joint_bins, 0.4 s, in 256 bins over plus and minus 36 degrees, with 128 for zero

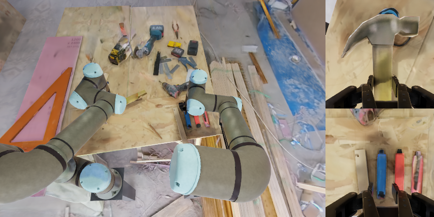R joints 80 -101 133 -122 -90 -195, 363 -196 99, -1 0 -100, 10 -100 0, 40. L joints 70 -101 128 -117 -90 42, 388 263 129, -1 1 -100, 88 48 -1, 40. Camera -139 -20 1036, 49 -2 -87, -4 -100 0

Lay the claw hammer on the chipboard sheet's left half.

128 128 128 128 128 128 119 110 89 170 125 127 72 1
